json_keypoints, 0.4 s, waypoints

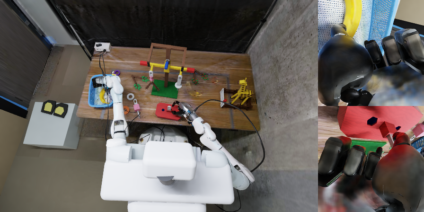R 383 -49 103, 8 66 -75, -99 11 0, 37, tips -30 -137 240, -27 -184 241, -7 -144 142, 13 -145 137, 32 -150 128. L 543 535 68, -30 23 -93, 46 88 7, 54, tips -38 137 234, -39 202 235, -12 152 144, 5 158 133, 24 163 123. Camera -47 28 1254, 36 2 -93, 6 -100 0
{"right": {"points": [373.6, -128.1, 192.4, 411.0, -51.8, 103.0, 354.3, -45.4, 102.9], "thumb": [-29.7, -137.1, 240.1], "index": [-27.4, -183.7, 241.0], "middle": [-7.4, -143.9, 141.8], "ring": [12.7, -145.4, 137.0], "little": [32.0, -150.1, 128.3]}, "left": {"points": [579.3, 507.8, 179.0, 560.3, 567.5, 70.2, 526.1, 502.3, 65.4], "thumb": [-38.3, 137.3, 234.1], "index": [-38.8, 202.2, 234.9], "middle": [-12.2, 152.4, 144.0], "ring": [5.4, 158.3, 132.9], "little": [23.9, 162.6, 123.2]}}

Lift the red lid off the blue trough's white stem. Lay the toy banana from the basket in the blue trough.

{"right": {"points": [374.6, -104.1, 165.9, 414.1, -28.8, 76.0, 354.4, -20.9, 76.5], "thumb": [-29.6, -137.4, 240.0], "index": [-27.4, -183.3, 240.9]}, "left": {"points": [580.7, 502.9, 145.5, 566.6, 565.0, 36.9, 526.7, 500.4, 31.8], "thumb": [-38.1, 137.7, 234.1], "index": [-38.5, 201.5, 234.8]}}
